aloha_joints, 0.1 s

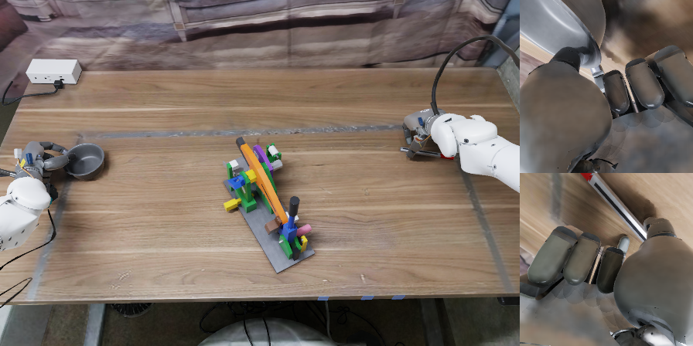R joints 19 -42 -115 -49 2 -4 7, 707 -394 11, -3 -17 -98, -97 23 -1, 28, tips -42 -143 236, -41 -183 236, -14 -141 137, 7 -140 130, 21 -146 122. L joints -2 53 103 -49 -64 -7 25, 695 502 32, 49 -45 -75, 47 86 -21, 0, tips -51 164 213, -53 172 213, -25 149 131, -6 151 126, 10 156 118. Camera 37 28 877, 57 -1 -82, -3 -100 0
[-0.030, 0.928, 1.798, -0.854, -1.112, -0.115, 0.434, 0.00, -0.051, 0.164, 0.213, -0.053, 0.172, 0.213, -0.025, 0.149, 0.131, -0.006, 0.151, 0.126, 0.010, 0.156, 0.118, 0.323, -0.730, -2.012, -0.862, 0.040, -0.078, 0.128, 0.30, -0.042, -0.143, 0.236, -0.041, -0.183, 0.236, -0.014, -0.141, 0.137, 0.007, -0.140, 0.130, 0.021, -0.146, 0.122]

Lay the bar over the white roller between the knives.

[-0.030, 0.928, 1.798, -0.854, -1.112, -0.115, 0.434, 0.00, -0.052, 0.164, 0.213, -0.053, 0.173, 0.213, -0.025, 0.149, 0.131, -0.006, 0.151, 0.126, 0.010, 0.156, 0.118, 0.320, -0.729, -2.011, -0.861, 0.042, -0.083, 0.126, 0.00, -0.037, -0.153, 0.232, -0.037, -0.170, 0.232, -0.014, -0.141, 0.137, 0.007, -0.140, 0.130, 0.021, -0.146, 0.122]
